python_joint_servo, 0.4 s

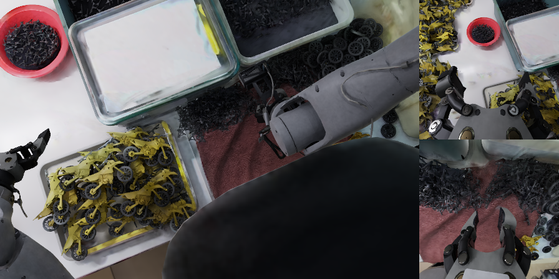R joints 22 -60 -60 -121 70 47 -26, 347 -195 53, 42 -7 -91, 9 -99 11, 44. L joints 83 -85 -118 -118 60 -35 -69, 457 348 211, 80 -22 -56, -27 -96 -1, 121. Camera 194 29 944, 14 -6 -99, -37 -93 0
right.servo_j([0.385, -1.056, -1.046, -2.115, 1.222, 0.819, -0.454])
right.gripper.move(0.044)
left.servo_j([1.452, -1.475, -2.055, -2.058, 1.052, -0.605, -1.205])
left.gripper.move(0.121)

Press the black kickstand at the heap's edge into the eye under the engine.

right.servo_j([0.391, -1.169, -1.094, -2.079, 1.326, 0.736, -0.510])
right.gripper.move(0.045)
